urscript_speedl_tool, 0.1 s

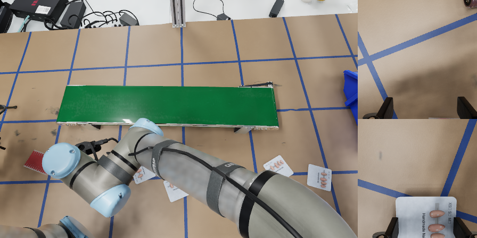R -280 781 115, 0 100 0, 94 0 34, 72. L -672 748 194, 0 100 0, 33 0 94, 79. Camera 811, -5 91 40, 100 5 0

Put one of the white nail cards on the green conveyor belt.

speedl(in_tool([0.000, 0.000, 0.000, 0.00, 0.00, 0.00]), a=5) # right
rq_move(72) # right
speedl(in_tool([0.000, 0.000, 0.000, 0.00, 0.00, 0.00]), a=5) # left
rq_move(25) # left
